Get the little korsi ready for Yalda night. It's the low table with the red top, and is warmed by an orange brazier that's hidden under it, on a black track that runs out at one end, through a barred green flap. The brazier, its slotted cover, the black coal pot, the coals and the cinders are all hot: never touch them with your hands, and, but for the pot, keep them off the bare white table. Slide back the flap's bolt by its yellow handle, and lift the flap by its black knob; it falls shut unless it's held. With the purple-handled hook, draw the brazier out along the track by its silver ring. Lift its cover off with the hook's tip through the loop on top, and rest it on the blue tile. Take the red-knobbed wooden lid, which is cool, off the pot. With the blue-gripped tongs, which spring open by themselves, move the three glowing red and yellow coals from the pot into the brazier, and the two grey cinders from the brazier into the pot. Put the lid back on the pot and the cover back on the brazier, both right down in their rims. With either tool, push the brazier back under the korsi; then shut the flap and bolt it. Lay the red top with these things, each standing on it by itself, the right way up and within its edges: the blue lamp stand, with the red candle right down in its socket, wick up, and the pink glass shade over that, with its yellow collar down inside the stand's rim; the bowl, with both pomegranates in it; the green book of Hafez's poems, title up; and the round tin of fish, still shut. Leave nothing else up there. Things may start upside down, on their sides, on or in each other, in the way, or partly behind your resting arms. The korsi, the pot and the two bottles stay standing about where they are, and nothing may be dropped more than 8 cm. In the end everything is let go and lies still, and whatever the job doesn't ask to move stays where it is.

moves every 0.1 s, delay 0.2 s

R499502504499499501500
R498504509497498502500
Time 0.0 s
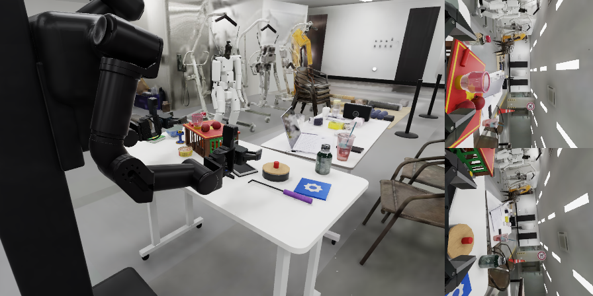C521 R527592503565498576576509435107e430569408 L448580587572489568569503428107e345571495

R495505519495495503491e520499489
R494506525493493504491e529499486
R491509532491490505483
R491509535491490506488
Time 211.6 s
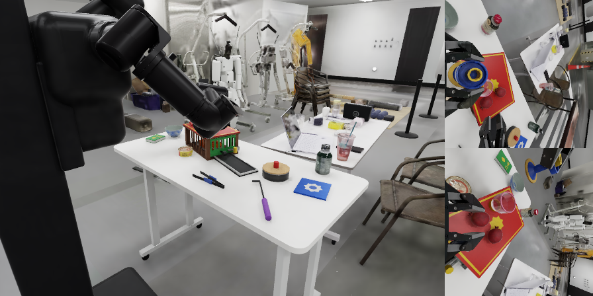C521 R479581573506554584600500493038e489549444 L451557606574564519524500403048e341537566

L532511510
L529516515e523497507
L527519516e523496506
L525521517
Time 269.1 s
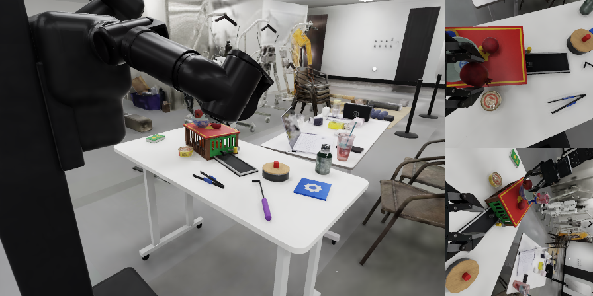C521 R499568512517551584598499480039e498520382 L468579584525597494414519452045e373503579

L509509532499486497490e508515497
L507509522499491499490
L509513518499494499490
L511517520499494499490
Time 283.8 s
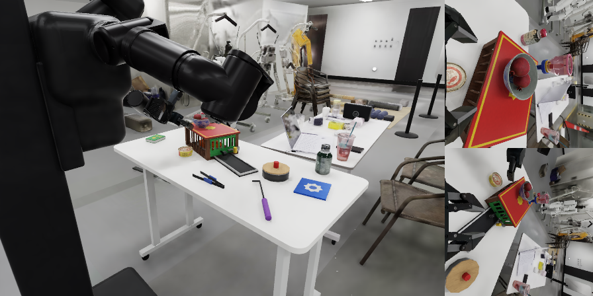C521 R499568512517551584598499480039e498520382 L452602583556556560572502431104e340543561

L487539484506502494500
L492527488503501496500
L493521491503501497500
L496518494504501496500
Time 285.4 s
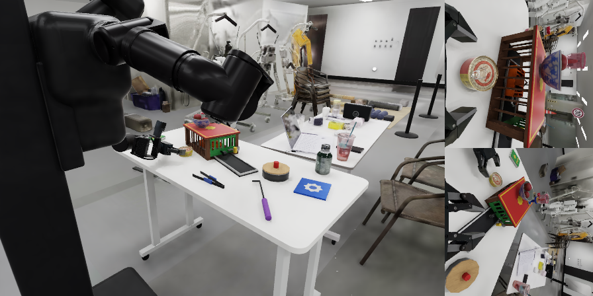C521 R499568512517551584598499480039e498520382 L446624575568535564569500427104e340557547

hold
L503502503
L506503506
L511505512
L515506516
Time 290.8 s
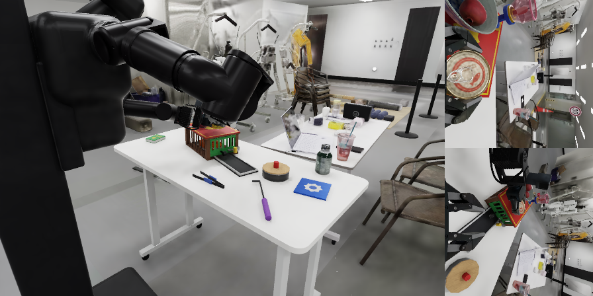C521 R499568512517551584598499480039e498520382 L500590583568535564568500427076e376555551

L511504510
L511506510
L511506510
L509504509
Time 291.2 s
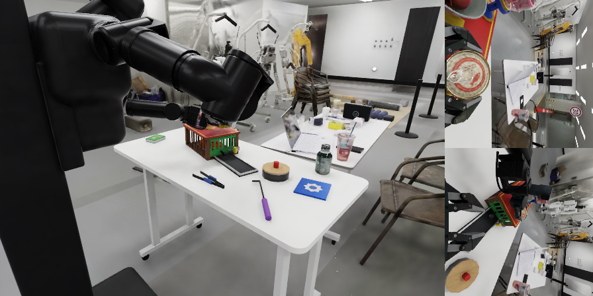C521 R499568512517551584598499480039e498520382 L505592586568535564569501427076e382554549

L505502506
L502503504
L501505503
L501507502
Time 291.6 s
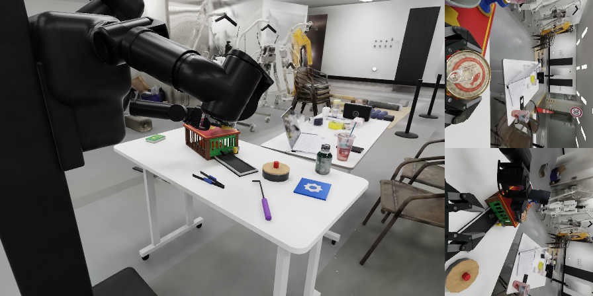C521 R499568512517551584598499480039e498520382 L507594588568535565569501427076e385554548

L501508501
L500506501
L499506500
L499505500
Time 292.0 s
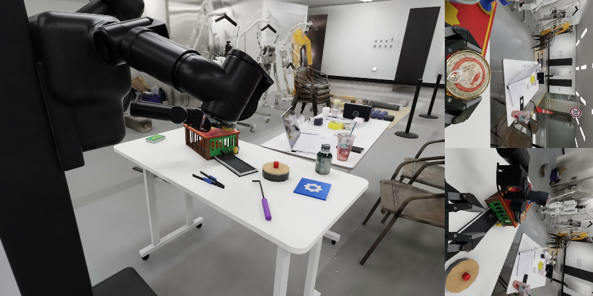C521 R499568512517551584598499480039e498520382 L508596589568535565569500428076e387554547

L500504499499500500518e502497502
L500503500499500500518e502497503
L499500502501499500516
L498502502501499501505
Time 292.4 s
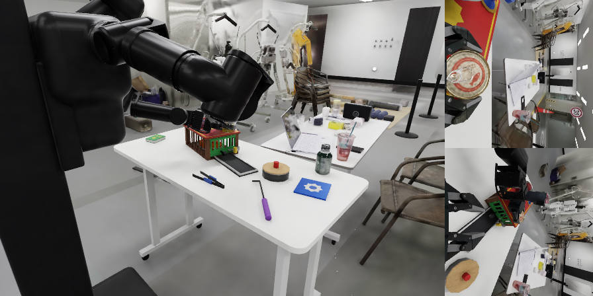C521 R499568512517551584598499480039e498520382 L508596588568535564569499427088e387554547

L498503501
L499502501
L499502501
hold
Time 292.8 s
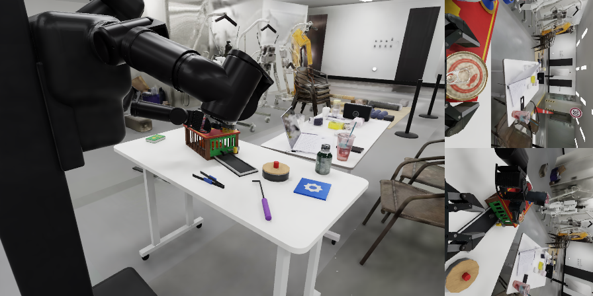C521 R499568512517551584598499480039e498520382 L508597589568535565569500428093e387554547

hold
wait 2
L498499497
L495497494
L488494487
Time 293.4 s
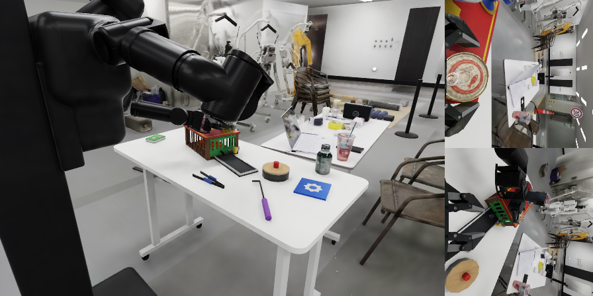C521 R499568512517551584598499480039e498520382 L508597589567535565569500428093e386554547

L482492483
L476490481498500500500
L471488483498500501500
L474490488498500501500
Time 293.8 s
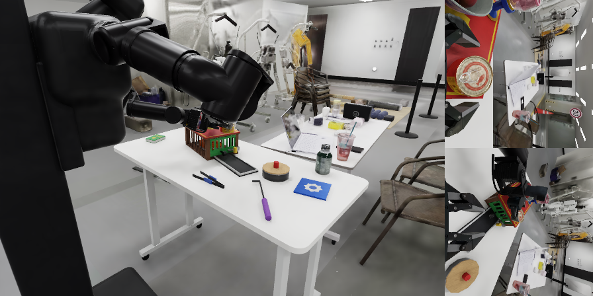C521 R499568512517551584598499480039e498520382 L501593583567535565570500428093e379555549

L473489493498499502500
L468488495497498503500
L466485496497498503500
L480491498
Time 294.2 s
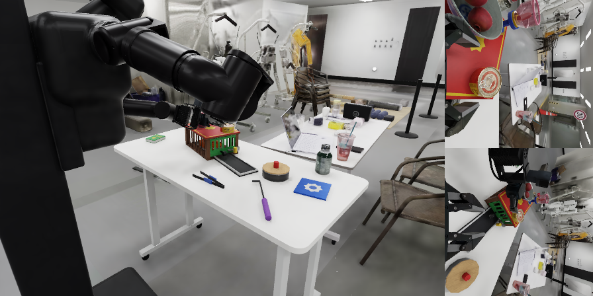C521 R499568512517551584598499480039e498520382 L487589579564540565571501430093e368554554

L479492500498499501500
L469493502497498503500
L463490504497498504500
L478493502498499502500
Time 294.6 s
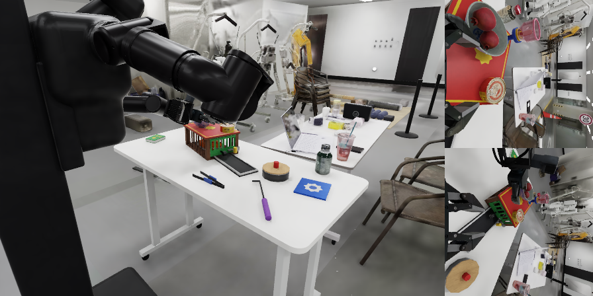C521 R499568512517551584598499480039e498520382 L478586579562544565572501431093e360552557

L478497505498498502500
L470501508496498504500
L464500513496497505500
L465502515496497504500e472490502
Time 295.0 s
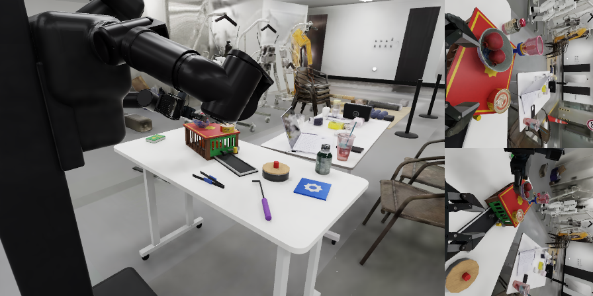C521 R499568512517551584598499480039e498520382 L466585582557551564574502433093e349548560

L467506516495497504500e473490501
L466509517495497505500
L478504512497498503500
L478504512497498503505
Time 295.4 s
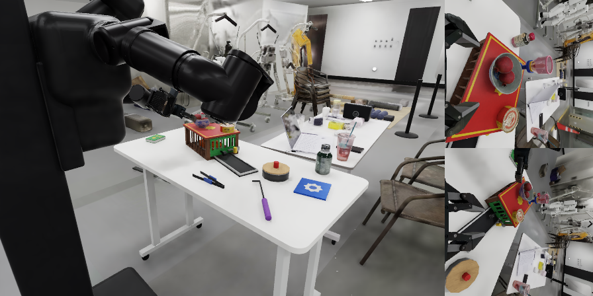C521 R499568512517551584598499480039e498520382 L453588588551559563577503436093e340543561

L473506513495498503505
L467507519496497504500
L477504513497498502500
L478505512497498502500
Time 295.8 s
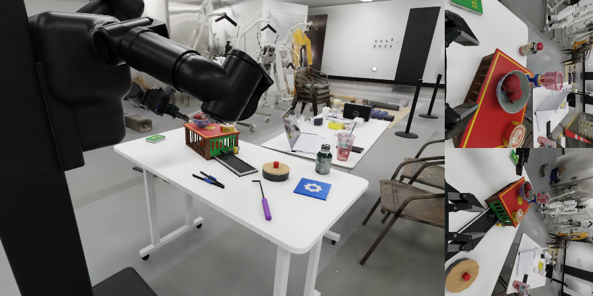C521 R499568512517551584598499480039e498520382 L444590593547564561578503438097e334538563

L473506513496498503500
L467507518495498504500
L477504513497498502500
L477504514498498502500
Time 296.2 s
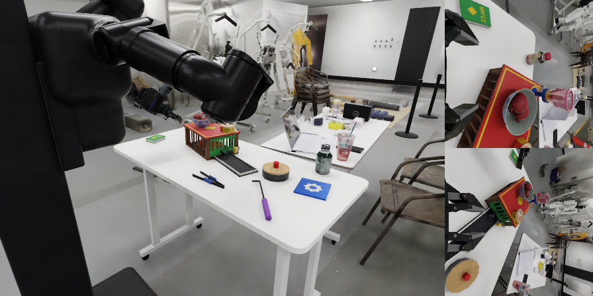C521 R499568512517551584598499480039e498520382 L433593599542570558580502439097e327530564

L473508514496498503500
L466508520496497504500
L477504514497498502500
L477505514497498502500
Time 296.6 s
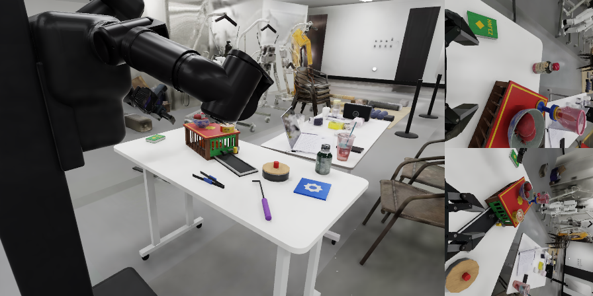C521 R499568512517551584598499480039e498520382 L423596603538574555581502441097e322524564

L473507515496498502500
L466509520496497503500
L478505513497498502500
L481508515497498502505
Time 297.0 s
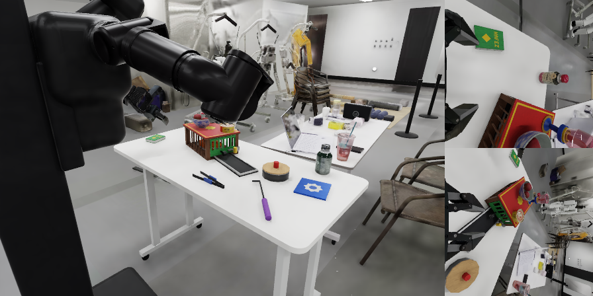C521 R499568512517551584598499480039e498520382 L412600610534579552582502443097e319517565

L480514519496498502505
L475516525496497503500
L481518525497498502500
L486521526497498501500
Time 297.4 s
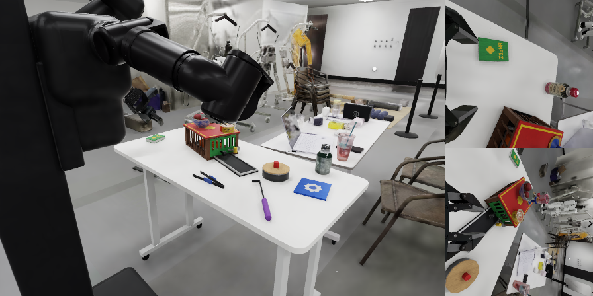C521 R499568512517551584598499480039e498520382 L405605616531582548583501445102e318516565

L489523524497498501500
L493515517e507516499
L496512514498499501500e507515498
L497512513
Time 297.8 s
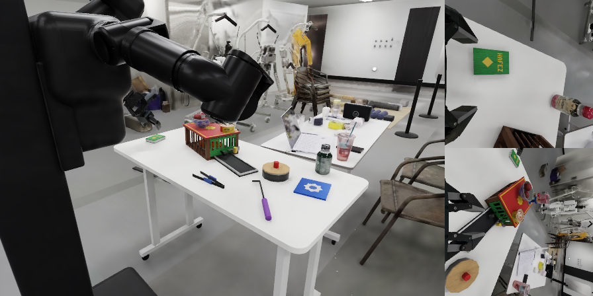C521 R499568512517551584598499480039e498520382 L400613626528585545584501446102e321521565

L496511514498498500500
L498508511
L499506509
L499505506
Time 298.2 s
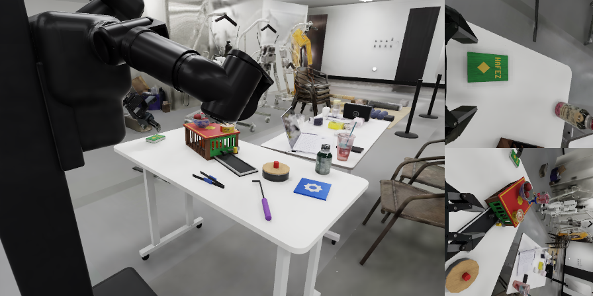C521 R499568512517551584598499480039e498520382 L399617630527586544585500448102e323525565

L499505505
L499505505499500500500
L499505505
L499505506499499500500
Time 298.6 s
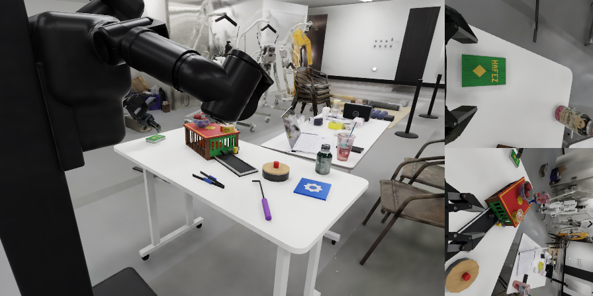C521 R499568512517551584598499480039e498520382 L398620632526586543585500448102e325527565

L500504504
L501502501
L501500500
hold
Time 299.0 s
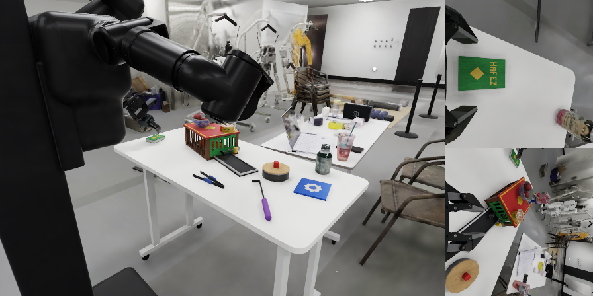C521 R499568512517551584598499480039e498520382 L397621634526587543586500448102e327528565

hold
L502504502
L502507504
L504514507
L505519510
L506520510
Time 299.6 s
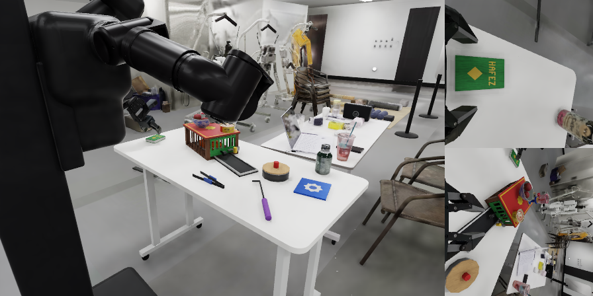C521 R499568512517551584598499480039e498520382 L398624636526586543586500448102e329531565

L505518510
L504512507
L503507504
L501502502500500500460
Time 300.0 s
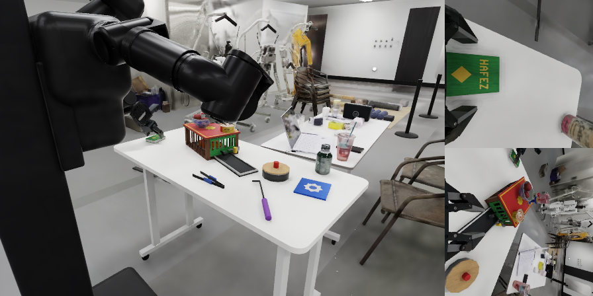C521 R499568512517551584598499480039e498520382 L400631639526587543586500448102e335535565

L501501501500500500460
L500500500500500500460
L500500500500500500460
L500500500500500500460
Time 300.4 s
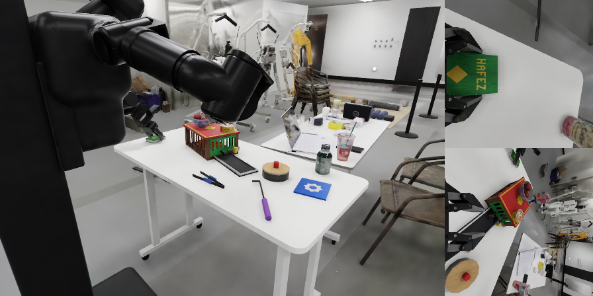C521 R499568512517551584598499480039e498520382 L400632639526587543586500448070e337536565

L500500500500500500460
L500500500500500500460
L500496500
L500493500
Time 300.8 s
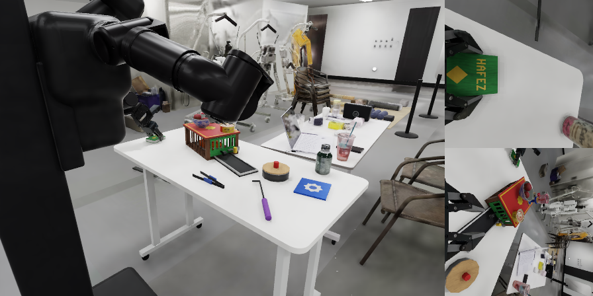C521 R499568512517551584598499480039e498520382 L400632639526587543586500448070e336536565

L500486501
L500480502
L500482502
L500487502
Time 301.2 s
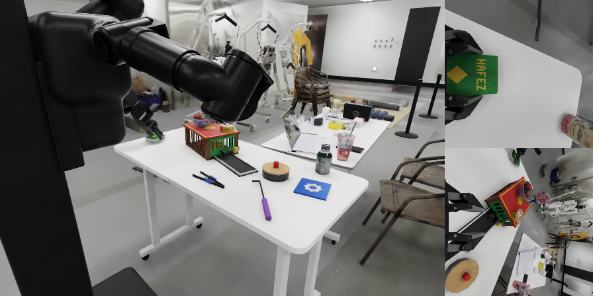C521 R499568512517551584598499480039e498520382 L401628639526587542586500448070e335534566

L499494501
L500496502
L500498501
L500498501
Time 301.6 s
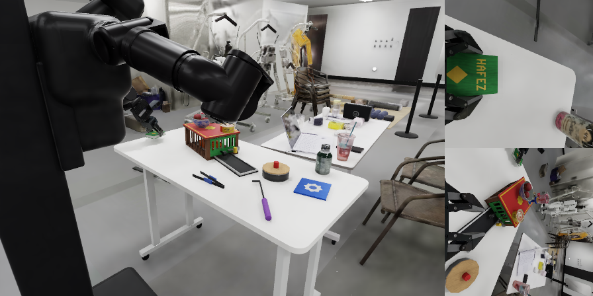C521 R499568512517551584598499480039e498520382 L401625639526587543585500448070e333532566

L500498502
L499498502
hold
hold
hold
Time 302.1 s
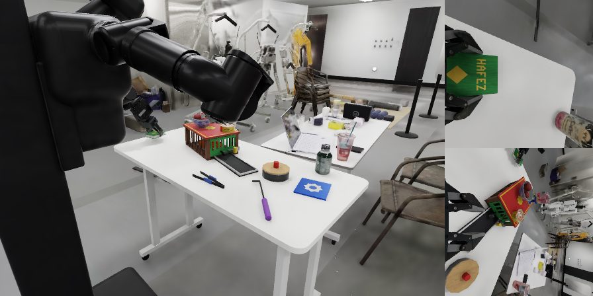C521 R499568512517551584598499480039e498520382 L401624639526587543586500448070e333532566

hold
L498494497
L497488493
L492474487501502498490
L489464481502503497490
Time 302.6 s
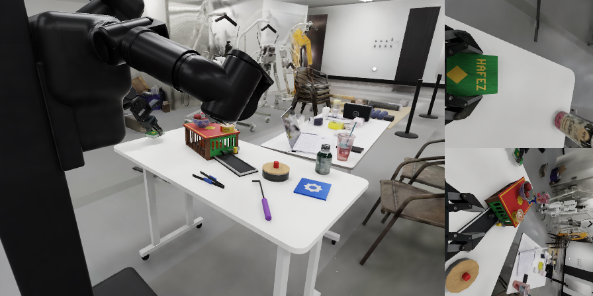C521 R499568512517551584598499480039e498520382 L400621637527586543585499448070e328527566

L483457478502503498490
L484455472501504498490
L483453472502504498490
L483453472502505498490
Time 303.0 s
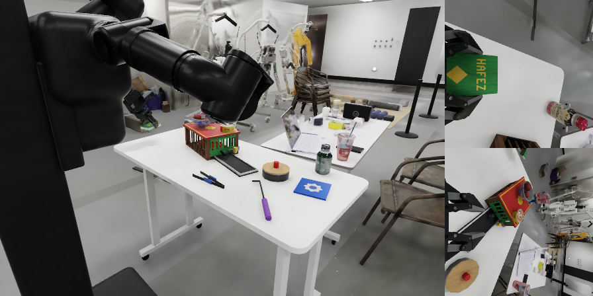C521 R499568512517551584598499480039e498520382 L394602628533584544584496445070e317509565

L493462474502507497490
L503470477503508496490
L519484483503510495490
L530492490504511494490
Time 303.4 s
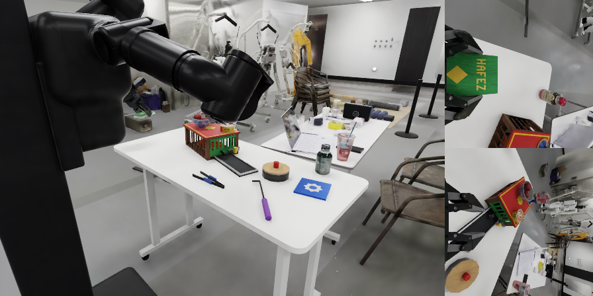C521 R499568512517551584598499480039e498520382 L394587619542580543577494437070e312491563

L529496494503509494490
L531497496503509494490
L535498497504511493490
L536499497503511493490
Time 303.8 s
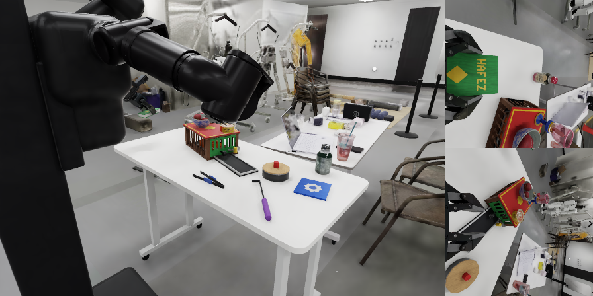C521 R499568512517551584598499480039e498520382 L404586617552575541568492427070e312493563

L535500494503511494490
L537498492504512494490
L532499491503511495490
L531499490503512495490
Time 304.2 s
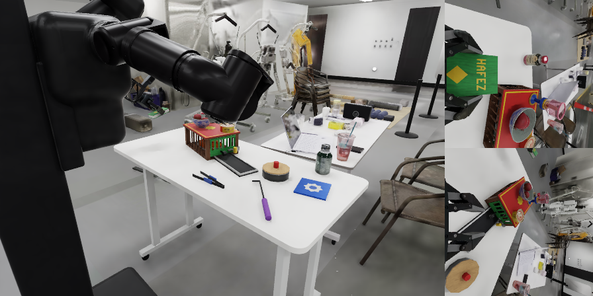C521 R499568512517551584598499480039e498520382 L420586613566567533552490415070e314505565

L532499486504514496490
L528499487503511497490
L528498486503511496490
L531498484503514496490
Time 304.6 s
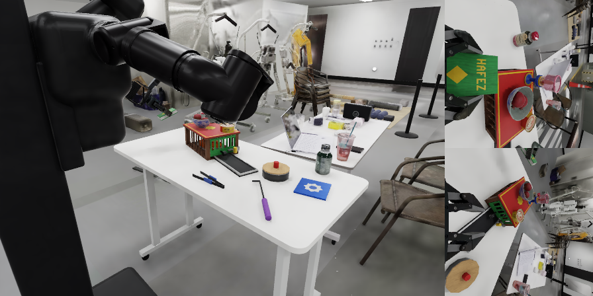C521 R499568512517551584598499480039e498520382 L430586608574563525538492408070e317513565

L527499485502512497490
L526499484503512498490e512523499
L527500480504515499490e514523499
L522499483502511498490
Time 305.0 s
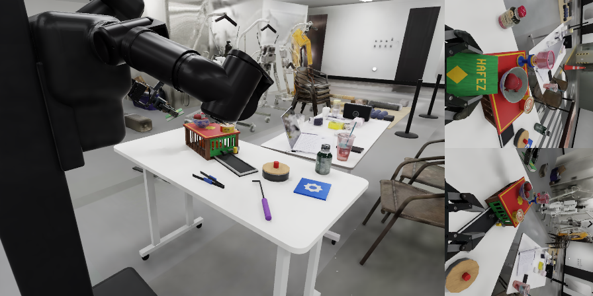C521 R499568512517551584598499480039e498520382 L441585601579559513519496402070e321521565

L520499482502512499490
L521501475503516501490
L516500481502511501490
L516499480503511501490
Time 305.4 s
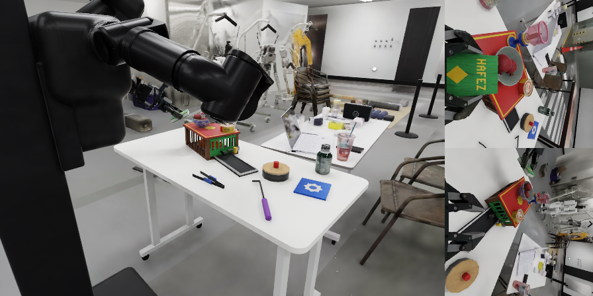C521 R499568512517551584598499480039e498520382 L449585592581559499499499400070e326527565

L518500473504516501490
L516499478502512500490
L515499480502512501490
L516501473504517503490
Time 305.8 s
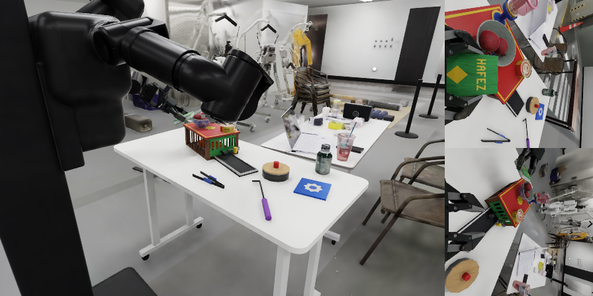C521 R499568512517551584598499480039e498520382 L456585583579560486480504402070e333530567

L517500468504519504490
L513499470504518505490
L509499472505518506490
L506499472505518506490
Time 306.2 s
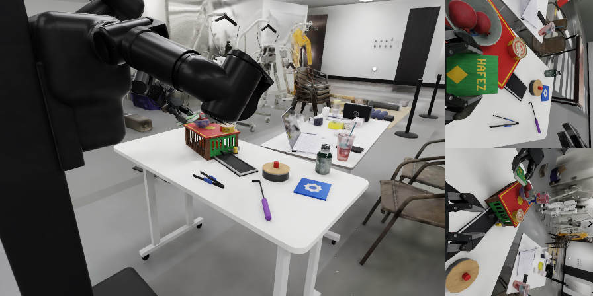C521 R499568512517551584598499480039e498520382 L460586571569566471455507411070e340532569

L505499472505518507490
L504499472505518507490
L507500477505518507490
L509502482505517508490
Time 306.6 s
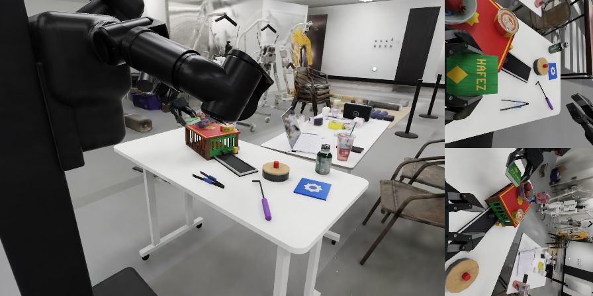C521 R499568512517551584598499480039e498520382 L461586561553575460433508426070e349531571

L519506497505515507490
L527508510504513507490
L529510520504509506490
L530510523503507505490
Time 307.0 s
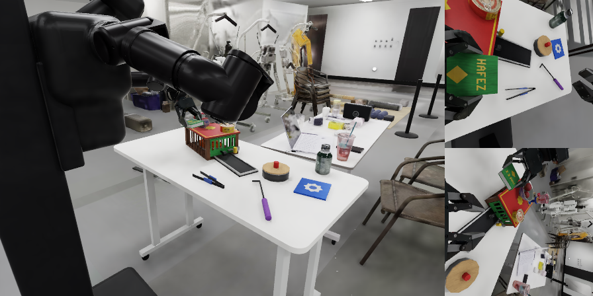C521 R499568512517551584598499480039e498520382 L467588559537582456420504440070e361531572

L526510522503506505490
L517506515502504503490
L513508511501503502490e524502493
L511512511501503502490e524503491
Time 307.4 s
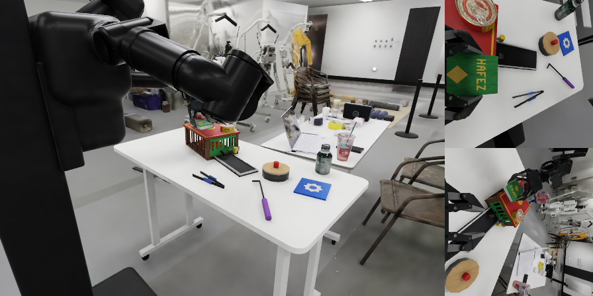C521 R499568512517551584598499480039e498520382 L477592567528585456414502448070e379530570

L512511508501502502490
L510509508
L506505505501501501490
L502507502
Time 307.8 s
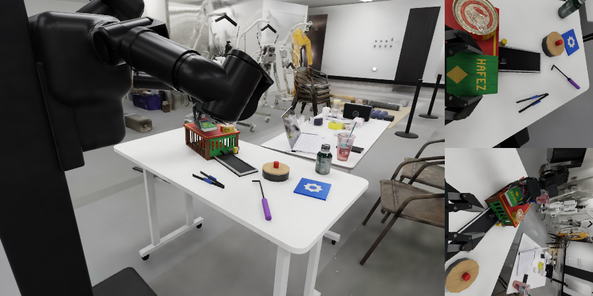C521 R499568512517551584598499480039e498520382 L481596571526586456413501450070e386531567

L501508501
L501509500
L501509500500501501490
L501508500
